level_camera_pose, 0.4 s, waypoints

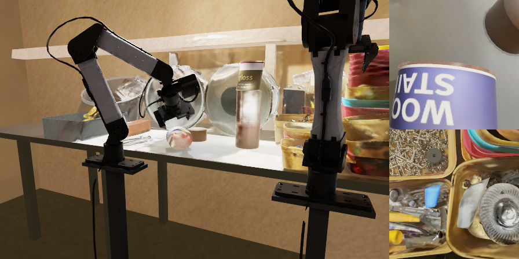R 450 -30 810, 20 88 42, 91 -1 -42, 93. L -73 164 1017, 4 66 75, 91 -34 25, 94. Camera 280, 0 19 98, 100 0 0
R613492452520588542591499458093 L482541504504566575591466525094

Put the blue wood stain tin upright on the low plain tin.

R612493452520588543591499458094 L483549509511566574590462520094
